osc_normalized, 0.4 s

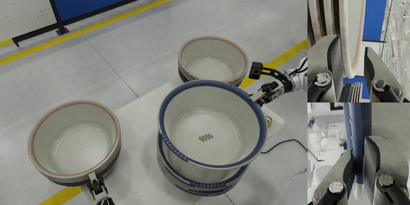R 398 -163 372, 15 98 -13, -3 -13 -99, 9. L 537 424 211, 99 -7 -13, 13 -1 99, 20. Camera 145 430 1043, 51 -35 -78, -56 -83 0

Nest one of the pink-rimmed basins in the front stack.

[0.004, -0.005, 0.003, 0.000, 0.000, 0.000, 1.00, -0.004, 0.000, 0.002, 0.000, 0.000, 0.000, 0.68]
